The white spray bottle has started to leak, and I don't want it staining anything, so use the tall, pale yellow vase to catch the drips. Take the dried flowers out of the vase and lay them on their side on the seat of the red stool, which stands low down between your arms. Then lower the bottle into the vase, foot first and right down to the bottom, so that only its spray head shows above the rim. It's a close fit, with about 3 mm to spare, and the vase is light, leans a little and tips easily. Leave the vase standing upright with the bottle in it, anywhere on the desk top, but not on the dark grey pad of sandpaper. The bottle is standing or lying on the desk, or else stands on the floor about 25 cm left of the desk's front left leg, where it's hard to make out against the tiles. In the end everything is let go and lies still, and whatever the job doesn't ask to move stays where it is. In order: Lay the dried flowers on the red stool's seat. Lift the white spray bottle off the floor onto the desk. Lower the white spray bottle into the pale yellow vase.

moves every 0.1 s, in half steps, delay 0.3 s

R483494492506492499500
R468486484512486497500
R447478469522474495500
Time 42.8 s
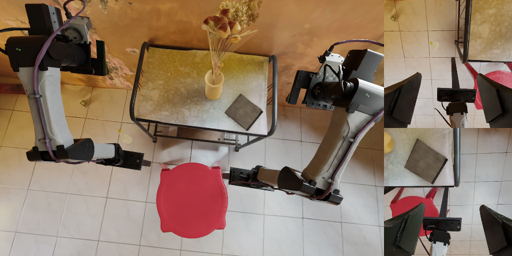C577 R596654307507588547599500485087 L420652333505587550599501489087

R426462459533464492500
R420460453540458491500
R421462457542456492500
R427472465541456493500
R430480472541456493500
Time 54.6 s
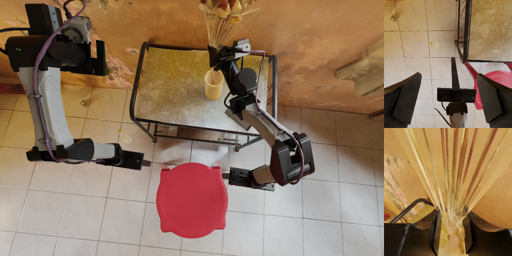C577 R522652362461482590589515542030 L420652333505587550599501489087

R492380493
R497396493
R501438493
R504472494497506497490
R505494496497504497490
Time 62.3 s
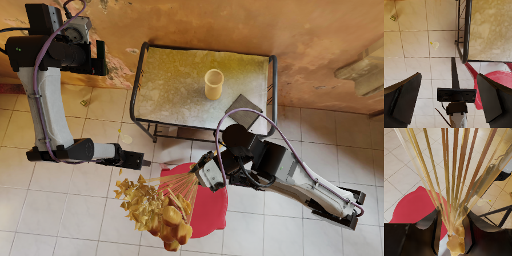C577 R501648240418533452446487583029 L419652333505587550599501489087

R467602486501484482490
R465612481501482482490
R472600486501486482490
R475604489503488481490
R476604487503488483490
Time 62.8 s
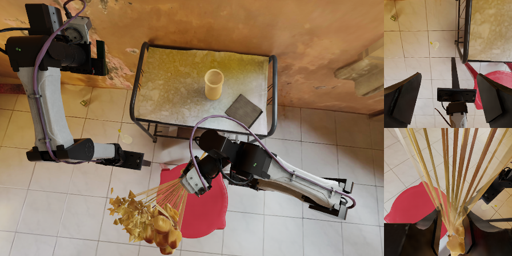C577 R494660236427538443435487575029 L419652333505587550599501489087

R476618480504486480490
R483608486502488479490
R487610486504490479490
R491612484504490480490
R492624477506488480490
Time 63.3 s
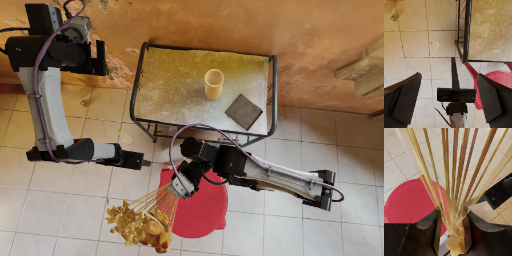C577 R487674233434544439428487568029 L419652333505587550599501489087

R496612482504490479490
R502612484504490480490
R503614483507490481490
R507628477508488479490
R511614482505490478490
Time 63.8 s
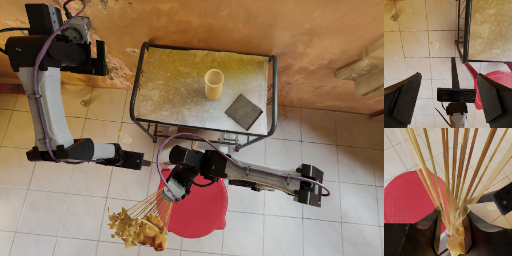C577 R483689231440551438423486563029 L419652333505587550599501489087

R517614484506492480490
R521614484507492481490
R525628478508488479490
R527616481505490478490
R532616483508492479490
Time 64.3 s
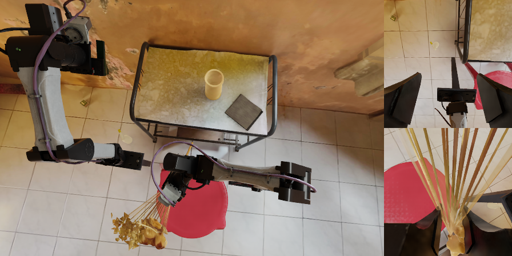C577 R480703228445557439420485557029 L419652333505587550599501489087

R536616484509492481490
R541628479512488479490
R543614483510490478490
R549612487510492478490
R553612487511492480490
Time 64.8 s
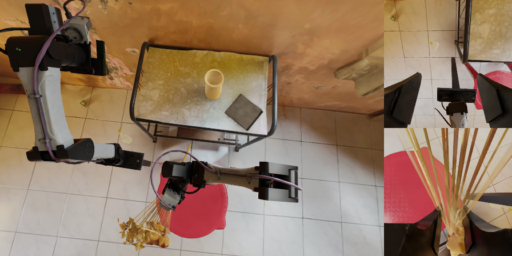C577 R481718224451563440416484551029 L419652333505587550599501489087

R560624486512490479490
R560612488512490477490
R567608492512490477490
R571606497513490481490
R583618495516490477490
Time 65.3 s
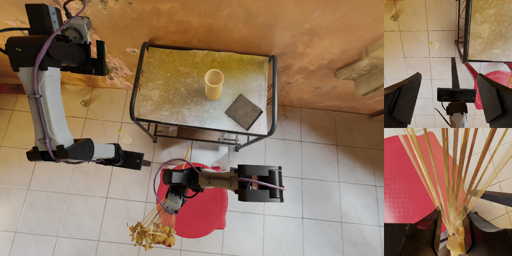C577 R484734221457570443412483545029 L419652333505587550599501489087

R582604496513492476490
R581600499514490478490
R580598503515490480490
R594612504517490479490
R594600504513492476490
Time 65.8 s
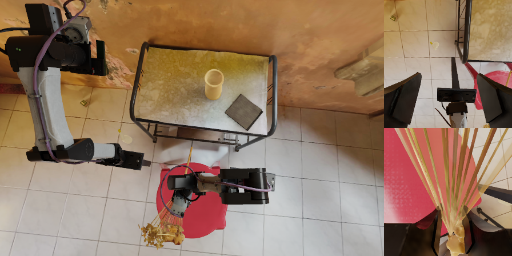C577 R490748220463576447409482538029 L419652333505587550599501489087

R590598505514492478490
R579598506513492481490
R586608505515490480490
R587592507512492479490
R580582508511494480490
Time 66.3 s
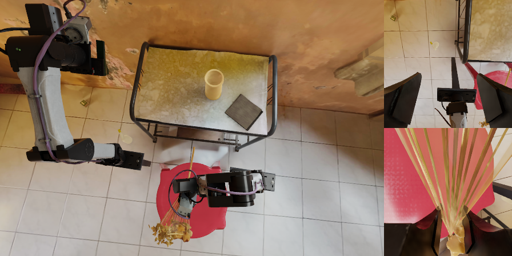C577 R496761219467582453407480531029 L419652333505587550599501489087

R568572509508496483490
R569574508507498481490
R569568508506498480490
R560558506503498481490
R553550507503500483490
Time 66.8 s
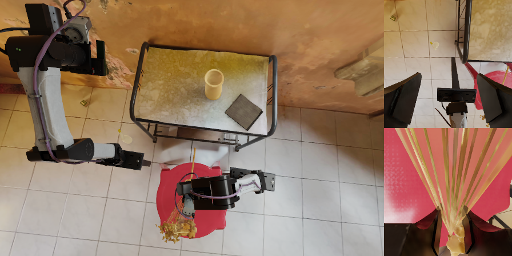C577 R501774219470585457405480526029 L419652333505587550599501489087

R553548507501500482490
R560548506503500481490
R562548505502500479490
R562548507502500479490
R562548507501500478490
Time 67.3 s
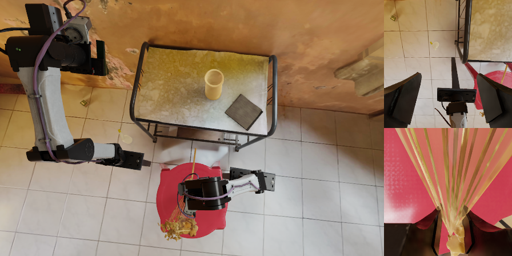C577 R502780219470586458405479525029 L419652333505587550599501489087

R562542507501500478490
R565536508501500478490
R567532507501500478490
R567532507501500478490
R569532508503500477490
